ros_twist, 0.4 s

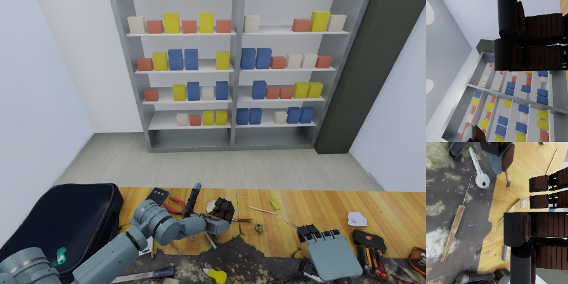R 365 -299 44, 25 -8 -96, -92 30 -26, 44, tips -74 -72 109, -81 -126 117, -58 -139 114, -14 -81 61, 5 -92 52. L 530 4 135, 79 -16 59, 31 -73 -61, 147, tips -82 47 121, -117 209 88, -93 223 82, -12 82 62, 8 92 53. Base. Camera 56 2 722, 79 0 -61, 0 -100 0

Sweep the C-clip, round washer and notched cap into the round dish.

right_twist: {linear: {x: 0.000, y: 0.000, z: 0.000}, angular: {x: 0.00, y: 0.00, z: 0.00}}
right_gripper: {position: 0.045}
right_thumb: {thumb_x: 0.000, thumb_y: 0.000, thumb_z: 0.000}
right_index: {index_x: 0.000, index_y: 0.000, index_z: 0.000}
right_middle: {middle_x: 0.000, middle_y: 0.000, middle_z: 0.000}
right_ring: {ring_x: 0.000, ring_y: 0.000, ring_z: 0.000}
right_little: {little_x: 0.000, little_y: 0.000, little_z: 0.000}
left_twist: {linear: {x: 0.025, y: 0.052, z: -0.020}, angular: {x: -0.71, y: 0.33, z: -0.03}}
left_gripper: {position: 0.147}
left_thumb: {thumb_x: -0.002, thumb_y: 0.001, thumb_z: 0.000}
left_index: {index_x: -0.001, index_y: 0.002, index_z: -0.002}
left_middle: {middle_x: 0.000, middle_y: 0.000, middle_z: 0.000}
left_ring: {ring_x: 0.000, ring_y: 0.000, ring_z: 0.000}
left_little: {little_x: 0.000, little_y: 0.000, little_z: 0.000}
cmd_vel: {linear: {x: 0.000, y: 0.000}, angular: {z: 0.000}}
